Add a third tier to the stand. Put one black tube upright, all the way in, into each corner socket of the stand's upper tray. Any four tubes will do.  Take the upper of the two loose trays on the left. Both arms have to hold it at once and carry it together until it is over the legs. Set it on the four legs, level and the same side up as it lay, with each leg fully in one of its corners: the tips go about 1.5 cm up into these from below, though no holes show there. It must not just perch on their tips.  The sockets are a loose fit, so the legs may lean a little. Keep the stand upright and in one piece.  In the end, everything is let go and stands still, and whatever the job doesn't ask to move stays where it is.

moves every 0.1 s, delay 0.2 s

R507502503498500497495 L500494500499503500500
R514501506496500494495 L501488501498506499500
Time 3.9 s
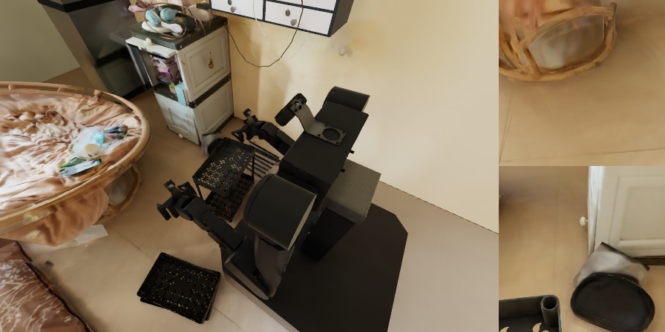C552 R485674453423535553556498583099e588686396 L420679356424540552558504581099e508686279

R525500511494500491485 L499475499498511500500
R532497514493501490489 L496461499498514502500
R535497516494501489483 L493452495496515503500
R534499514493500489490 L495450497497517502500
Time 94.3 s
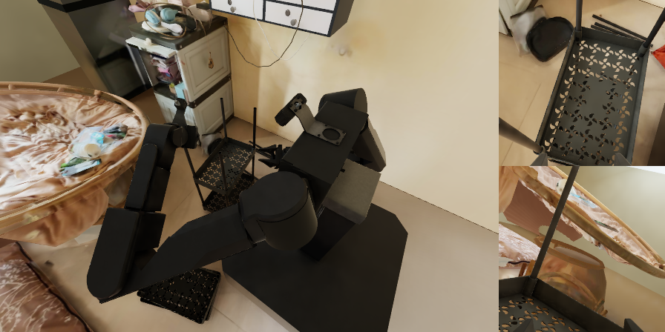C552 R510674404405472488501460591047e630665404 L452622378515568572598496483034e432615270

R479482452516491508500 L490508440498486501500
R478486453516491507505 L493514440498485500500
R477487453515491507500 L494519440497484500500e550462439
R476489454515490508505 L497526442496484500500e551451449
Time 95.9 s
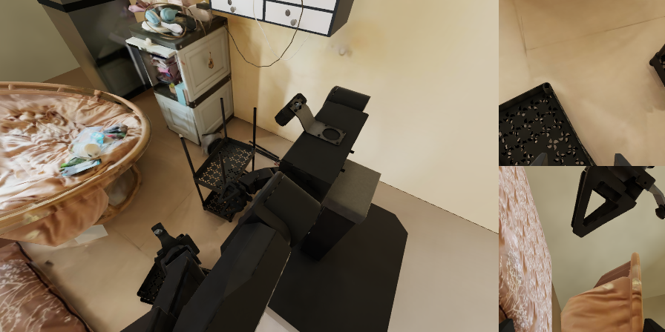C552 R473667335434490426496402517067e575686402 L441668303453571552572498569034e464577227

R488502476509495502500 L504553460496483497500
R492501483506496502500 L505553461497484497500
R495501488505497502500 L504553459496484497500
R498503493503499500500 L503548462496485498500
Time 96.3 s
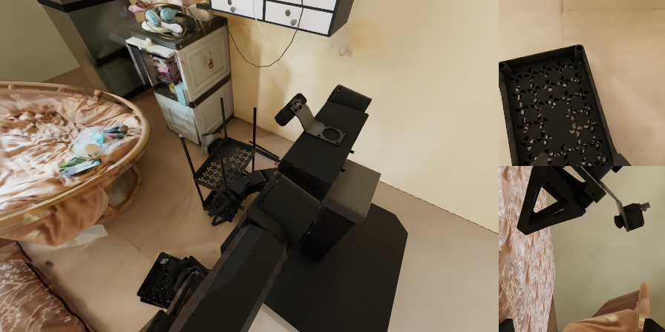C552 R468667325439498420499400504067e562686402 L442687289444573539554497584034e458589229

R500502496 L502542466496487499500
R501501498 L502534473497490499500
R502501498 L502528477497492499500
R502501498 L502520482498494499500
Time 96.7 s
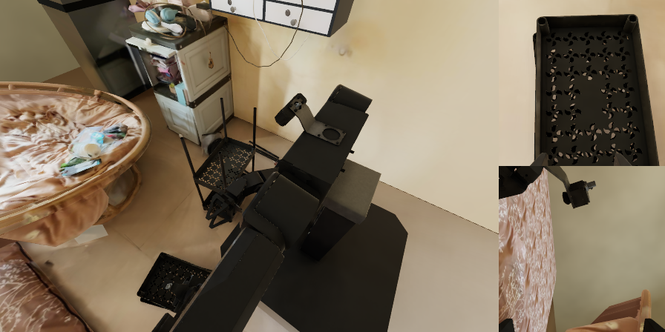C552 R466667323440500420499400501067e559685401 L442704277439575525536498593034e456601231

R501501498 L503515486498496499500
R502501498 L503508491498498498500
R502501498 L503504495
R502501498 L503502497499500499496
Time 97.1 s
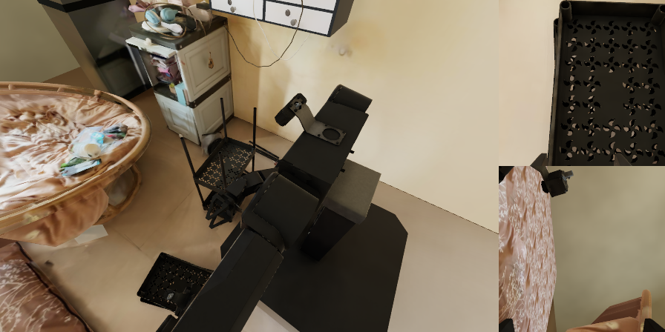C552 R466668323440500420499400501067e559685401 L442710272437575519529500596034e456606231

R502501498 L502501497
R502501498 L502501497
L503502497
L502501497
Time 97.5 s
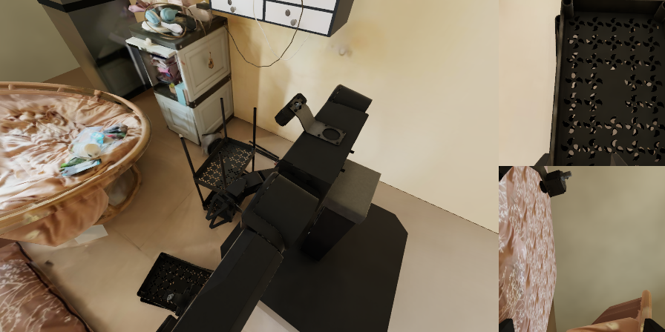C552 R466668322440500420499400501067e559685401 L442711272438576519529500596030e456606231

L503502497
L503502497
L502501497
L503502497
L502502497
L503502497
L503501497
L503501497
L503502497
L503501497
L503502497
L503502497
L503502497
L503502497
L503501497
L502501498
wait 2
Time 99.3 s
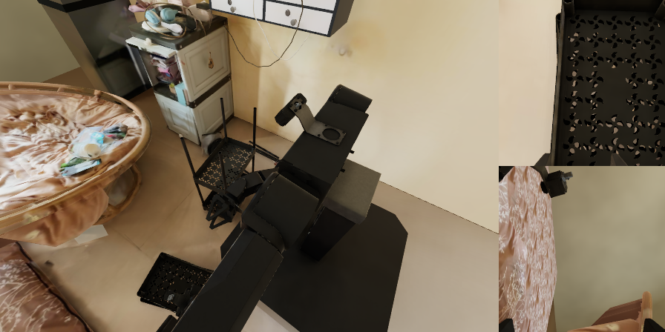C552 R467668322441500420499400500067e558685401 L443711271438576519529500596030e456606231

L499507498
L496514497
L493526494
L490534493500501500500
L488540490
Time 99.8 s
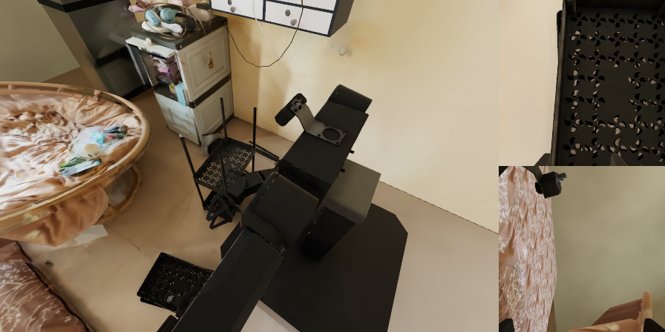C552 R467668322441500420499400500067e558685401 L442714271438576519528499596030e456609232

L486541488498501501500
L485541488498502501500
L485541487
L485539486497501501500
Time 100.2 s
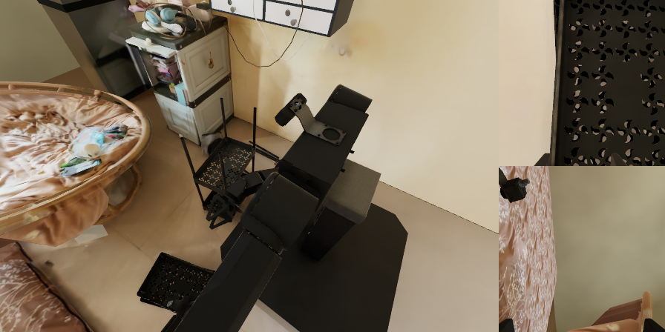C552 R467668322441500420499400500067e558685401 L438729270439576521530497595030e456620235

L486537487497501501500
L488530489
L490525491
L493517492
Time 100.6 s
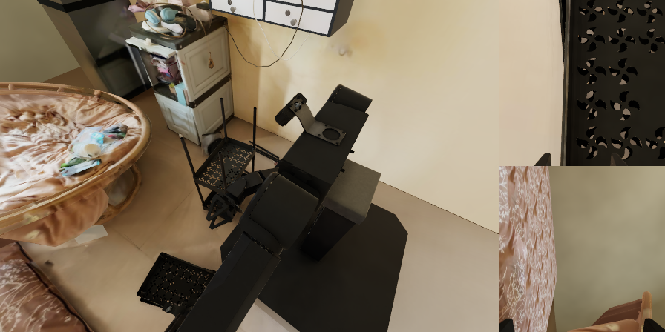C552 R467668322441500420499400500067e558685401 L433744267439576522532498595030e457631239

L495512494
L497505497
L498502498
hold
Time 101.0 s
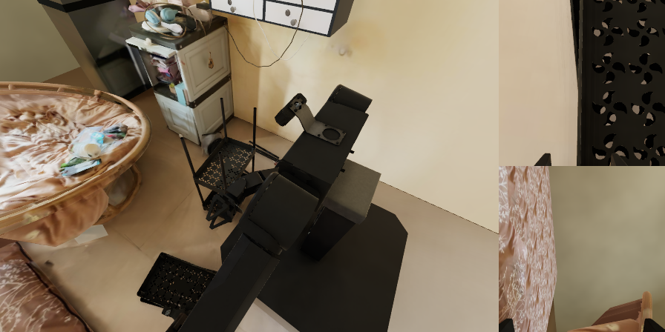C552 R467668322441500420499400500067e558685401 L431750265439576521531500595030e457637241

hold
hold
hold
L498506502
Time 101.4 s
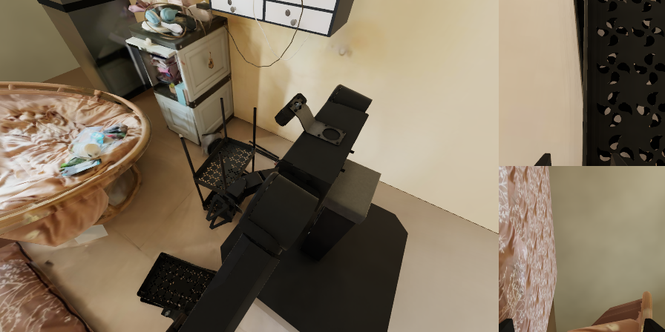C552 R467668322441500420499400500067e558685401 L431750265439576520531500595030e457637242

L497511502500501500500
L495515502
L494513500
L493508499
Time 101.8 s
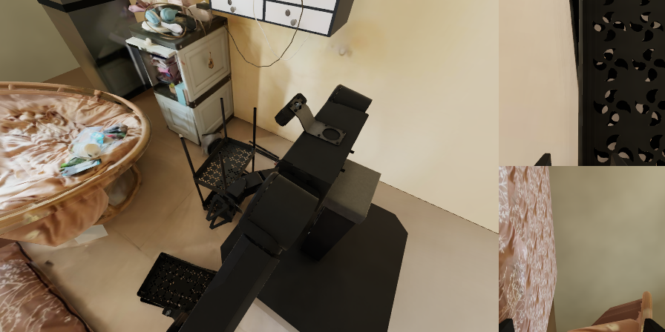C552 R467668322441500420499400500067e558685401 L431753265440577521532499595030e458639243

L493505499
L493505501
L494506502
L494506503
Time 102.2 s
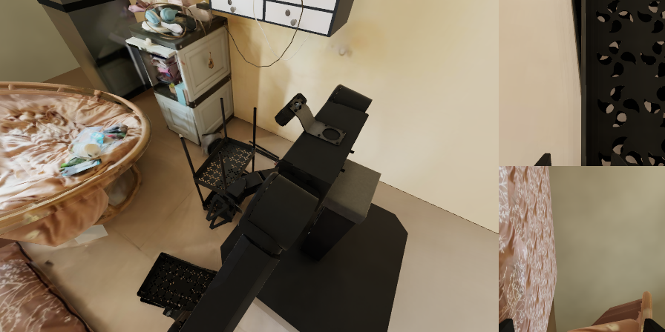C552 R467668322441500420499400500067e558685401 L430757265440577521532500595030e459643245

L494506502500500501489
L493506501500500501489
L494503501500500501494
L494500501
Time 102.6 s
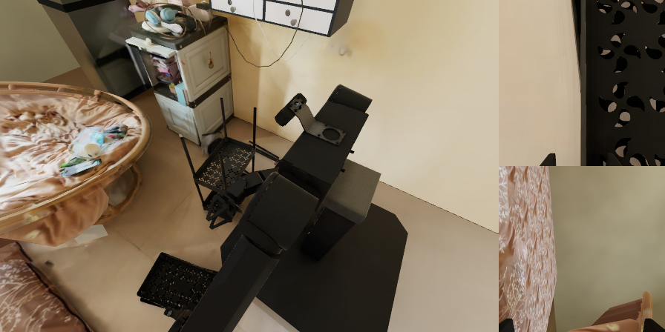C552 R467668322441500420499400500067e558685401 L430760265440577521533500595022e459646247

L495498502
L495498502
L495498503
L495498503
L495498503
L495498503
L495498503
L496498503
L496498502
L498499502
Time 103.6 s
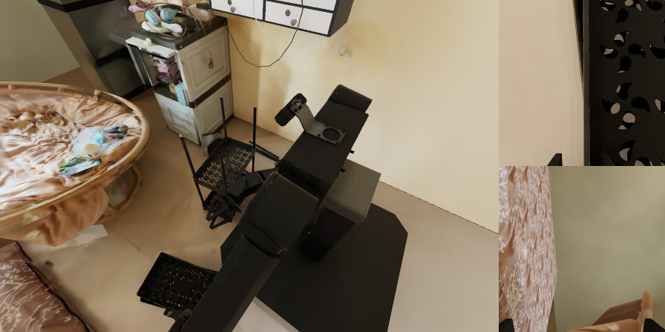C552 R467668322441500420499400500067e558685401 L429761265440577521533500594019e459647247

L498499501
L498499501
L498499501
L498499501
L498499501
L498499501
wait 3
L500500500500500501480
L500500500500500500480
L501500500500500500492
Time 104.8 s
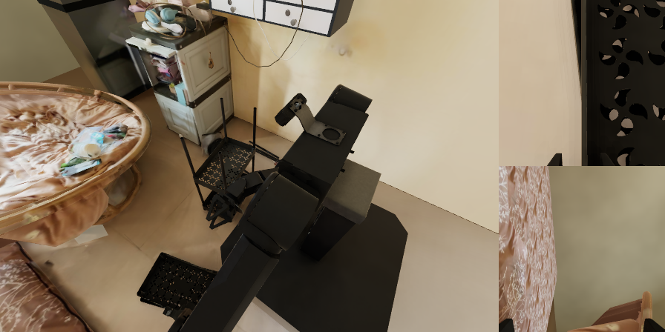C552 R467668322441500420499400500067e558685401 L428761265439577521533500594013e459646248

hold
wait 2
L500492500
L499483500
L497468502501502499498
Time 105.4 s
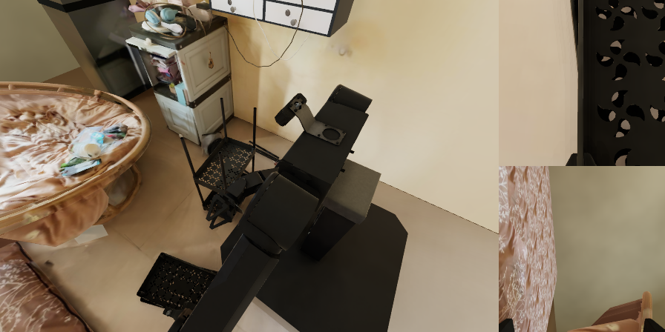C552 R467668322441500420499400500067e558685401 L428761265439577521533500594003e459645247

L493455502502503500498
L490445504502503501498
L493443507502503500498
L497442512503504499498
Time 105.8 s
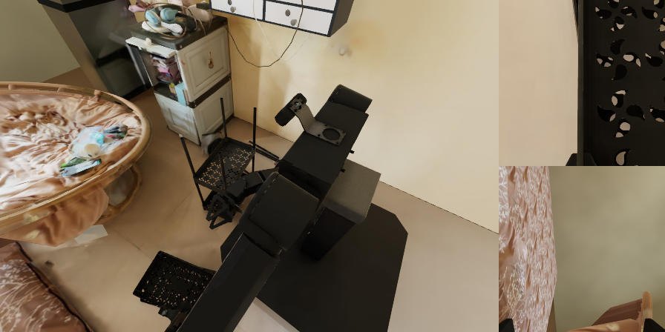C552 R467668322441500420499400500067e558685401 L427749264440577521535502594003e457635242

L497442512503504500498
L497442509503505500498
L498443507503506500498
L500443504502508500497
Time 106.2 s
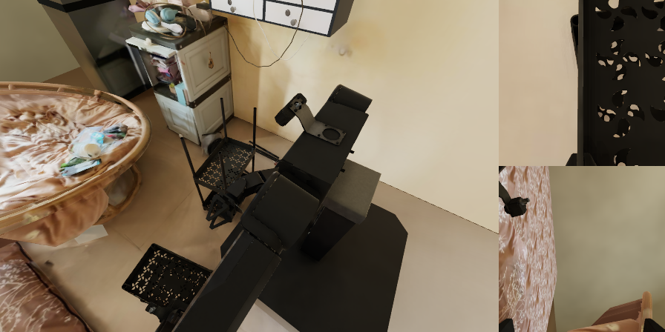C552 R467668322441500420499400500067e558685401 L424728265441577524539502592003e455616235

L502444503501510500497
L504446502501511500498
L506447501502513500498
L508450499501514500497
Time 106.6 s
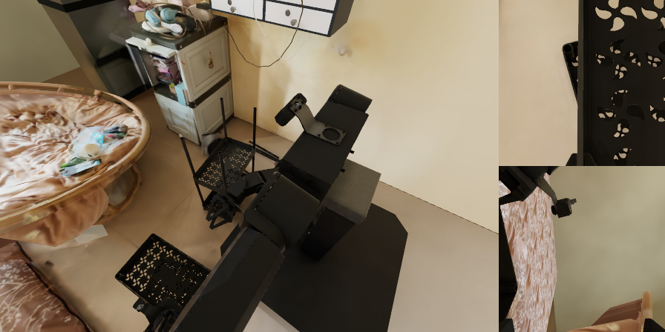C552 R467668322441500420499400500067e558685401 L424708265445577531550501586003e457596230

L509452497500515501497
L510454497501516501498
L512455498501516500497e509453510
L511458497500515500498e507456512
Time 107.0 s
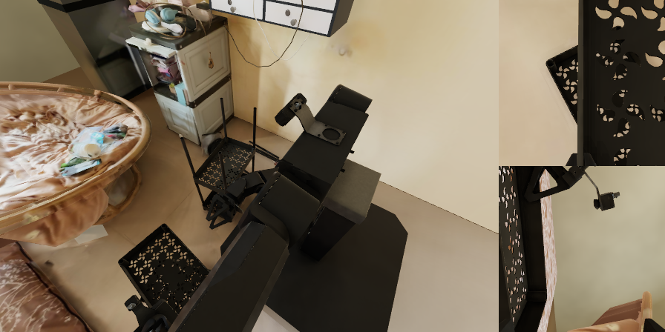C552 R467668322441500420499400500067e558685401 L427690265453577544568500573003e461577229

L514463497498515499497
L512470499499512500498
L509473502500510500497
L508482501500506499497
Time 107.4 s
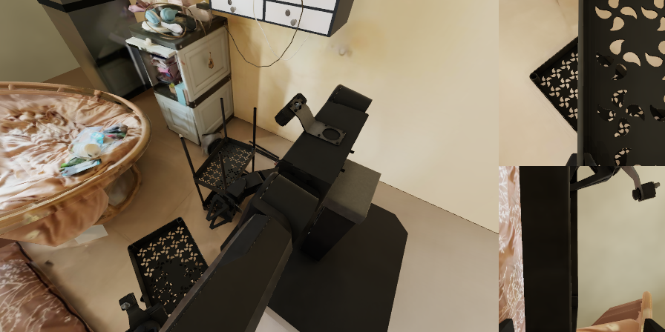C552 R467668322441500420499400500067e558685401 L431674264464576553583500556003e465562232

L505486501500504500497
L505493502
L503496502
L503497502
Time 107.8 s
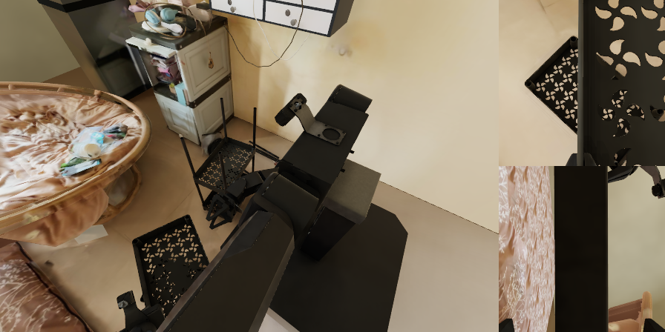C552 R467668322441500420499400500067e558685401 L433668264468577556587501549003e467556234

L503498502
L503498502
L503498502
L503498502
L503498502
L503498501
L502499500
hold
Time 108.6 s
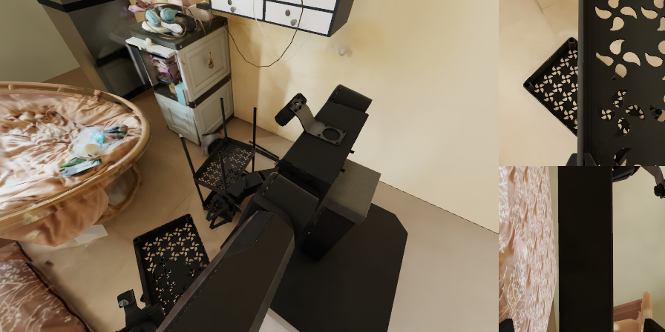C552 R467668322441500420499400500067e558685401 L433668264468576556588501548003e467556234

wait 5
R495499494
R490499487
R485498480
R483498479
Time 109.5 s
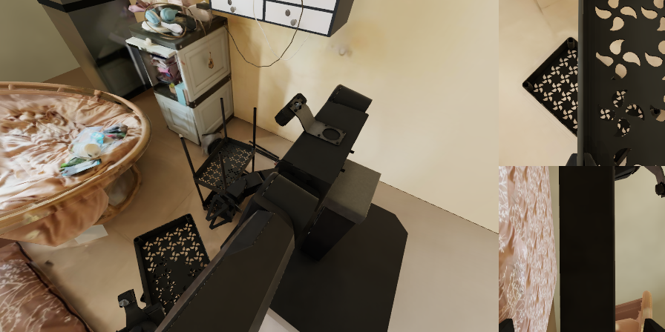C552 R466668321440500420499400500067e558685401 L434667264469576556588500548003e467555235

R482499480
R482500480e473494494
R486501484501499500490e476493499
R490500488501498500490
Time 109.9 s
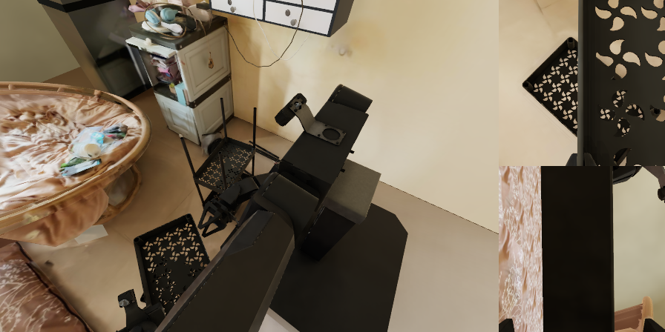C552 R460667314440500420499400501067e551685395 L434667264469576556588500548003e467555235

R494501495500500500494
R497500496
R499500499
hold
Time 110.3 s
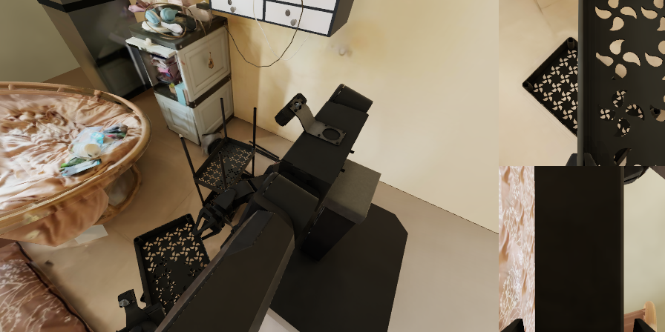C552 R457667310441500420500400500056e546683395 L434667264469576556588500548003e467555235

hold
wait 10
R499500500500500500460
R500500500500500500460
R500500500500500500460
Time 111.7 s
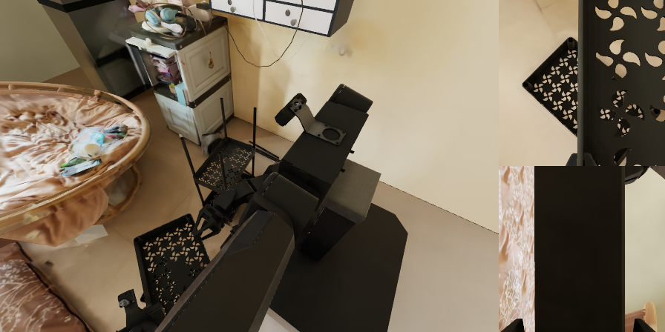C552 R457667310441500419500400500050e545683395 L434667264469576556588500548003e467555235

R500500500500500500464
R500500500500500500464
R500500500500500500464
R502493505500501500490 L500493506500502500497
